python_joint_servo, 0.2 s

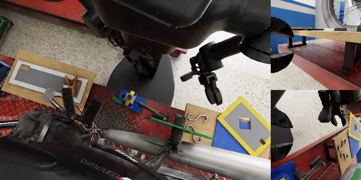R joints 47 -43 46 -127 21 18 4, -6 23 138, 25 69 -68, 94 -34 0, 40. L joints 36 34 -46 -81 4 28 89, 39 403 76, 75 62 -22, -15 -16 -97, 41. Camera 246 31 926, -16 -5 -99, -30 95 0
right.servo_j([0.827, -0.743, 0.806, -2.213, 0.369, 0.320, 0.076])
right.gripper.move(0.040)
left.servo_j([0.631, 0.599, -0.796, -1.412, 0.067, 0.491, 1.559])
left.gripper.move(0.041)

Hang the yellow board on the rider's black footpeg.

right.servo_j([0.824, -0.738, 0.808, -2.210, 0.371, 0.319, 0.074])
left.servo_j([0.749, 0.426, -0.489, -1.344, -0.168, 0.449, 1.571])
left.gripper.move(0.040)
